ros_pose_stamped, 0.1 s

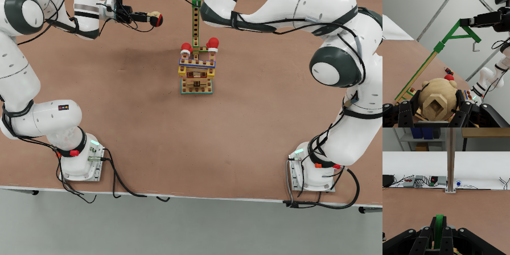R 590 20 413, 71 5 -70, 6 -100 -1, 14. L 545 200 256, -7 -99 -8, -76 0 65, 65. Camera -307 -3 1138, 36 2 -93, 5 -100 -1
right_pose: {position: {x: 0.5899, y: 0.0199, z: 0.4134}, orientation: {x: -0.922, y: -0.025, z: -0.386, w: 0.018}}
right_gripper: {position: 0.0145}
left_pose: {position: {x: 0.5450, y: 0.2001, z: 0.2563}, orientation: {x: 0.655, y: -0.331, z: 0.262, w: 0.626}}
left_gripper: {position: 0.0655}

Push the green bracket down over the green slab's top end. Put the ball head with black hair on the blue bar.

right_pose: {position: {x: 0.5896, y: 0.0190, z: 0.4081}, orientation: {x: -0.922, y: -0.025, z: -0.386, w: 0.017}}
right_gripper: {position: 0.0001}
left_pose: {position: {x: 0.5449, y: 0.2003, z: 0.2564}, orientation: {x: 0.655, y: -0.331, z: 0.262, w: 0.626}}
left_gripper: {position: 0.0247}
